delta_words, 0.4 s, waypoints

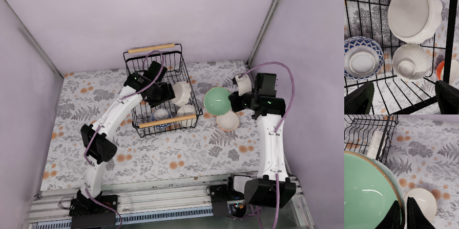R 230 711 470, -32 72 62, 92 9 37, 6. L -39 788 520, 36 88 31, 89 -42 18, 70. Camera 1000, -1 87 49, 100 2 0

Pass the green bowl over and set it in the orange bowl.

R right 67 down 80 away 10 tipnear 29 cw 14 tipleft 7 close 5 L left 33 down 82 near 4 tipaway 7 ccw 1 tipleft 28 close 1
